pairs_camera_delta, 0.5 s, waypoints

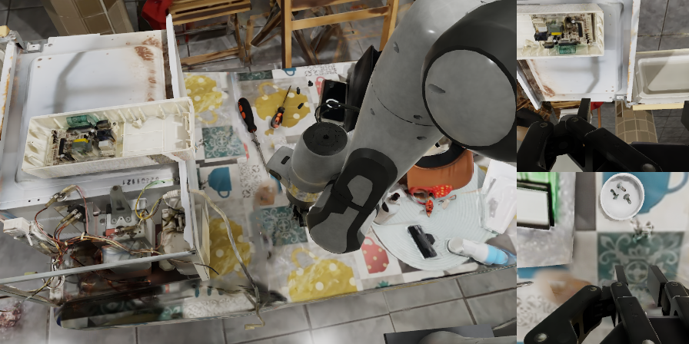R 90 95 896, -6 44 90, 14 89 -43, 28. L -429 -87 386, -6 -4 100, -100 7 -6, 89. Camera 904, 4 -45 -89

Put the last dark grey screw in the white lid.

R: position x=-77 y=+19 z=-18 rotation rx=-2.6 ry=+17.5 rz=+33.7 grip=-1 | L: grip=+1
